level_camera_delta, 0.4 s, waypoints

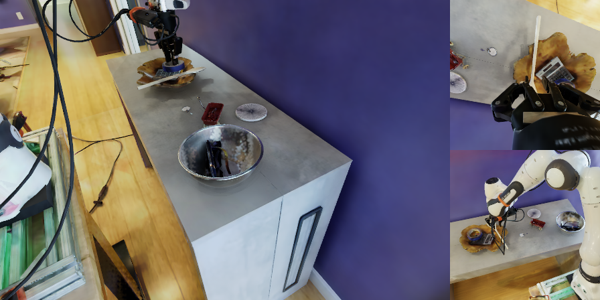R -213 319 904, -2 100 4, -69 -4 72, 40. Camera 439, -4 64 76, 100 6 0

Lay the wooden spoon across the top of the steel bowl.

R505523514495504498501
